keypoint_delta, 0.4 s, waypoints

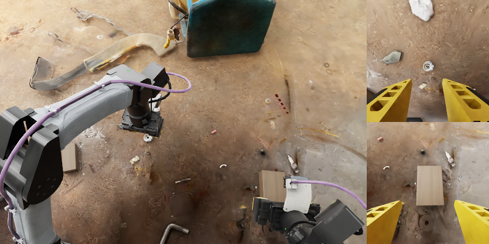R 249 672 103, 4 81 58, 100 1 -9, 92. L -114 682 313, -1 100 -1, 97 1 -23, 51. Camera 744, 0 89 45, 100 0 0

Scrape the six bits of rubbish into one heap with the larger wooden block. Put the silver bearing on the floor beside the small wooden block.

R504522503496500500505499500 L500520500495499502504499500
